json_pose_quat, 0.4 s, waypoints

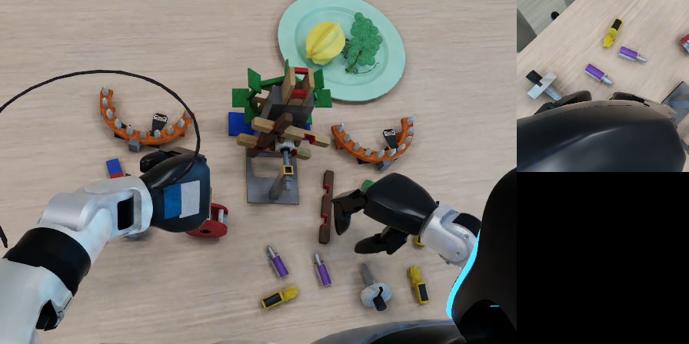R 208 -65 64, -33 42 -85, 68 73 9, 24, tips -34 69 133, -34 99 125, -59 42 53. L 256 207 113, 39 27 -88, -2 -95 -30, 20, tips 24 70 118, 25 98 120, 54 44 49. Camera 6 210 728, 41 -20 -89, -6 -98 19
{"right": {"position": [0.208, -0.065, 0.064], "rotation": [0.238, -0.340, -0.898, -0.142], "gripper": 0.024, "thumb": [-0.034, 0.069, 0.133], "index": [-0.034, 0.099, 0.125], "middle": [-0.059, 0.042, 0.053]}, "left": {"position": [0.256, 0.207, 0.113], "rotation": [0.147, -0.969, 0.041, -0.195], "gripper": 0.020, "thumb": [0.024, 0.070, 0.118], "index": [0.025, 0.098, 0.120], "middle": [0.054, 0.044, 0.049]}}

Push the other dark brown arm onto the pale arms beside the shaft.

{"right": {"position": [0.211, -0.050, 0.056], "rotation": [0.044, -0.231, -0.969, -0.070], "gripper": 0.022, "thumb": [-0.033, 0.070, 0.132], "index": [-0.034, 0.098, 0.125]}, "left": {"gripper": 0.027, "index": [0.024, 0.097, 0.120]}}
